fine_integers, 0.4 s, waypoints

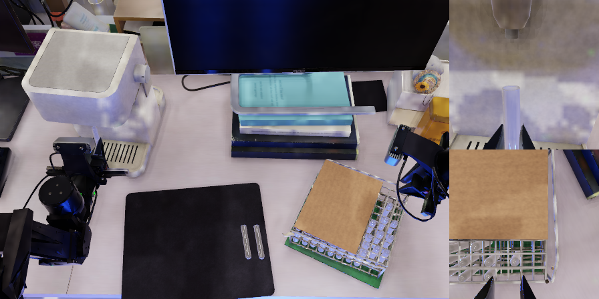R 384 -293 161, 17 41 -90, 91 -42 -2, 17. L 513 312 105, 100 -5 -8, -5 -100 3, 10. Camera 3 -1 866, 54 4 -84, 2 -100 -4
38412,-29320,16060,-23926,-15133,-5433,1737,51309,31238,10499,22638,-222,20925,1021

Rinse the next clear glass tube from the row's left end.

38411,-29320,16084,-23920,-15135,-5449,1820,52766,31316,11721,20656,-610,22900,392
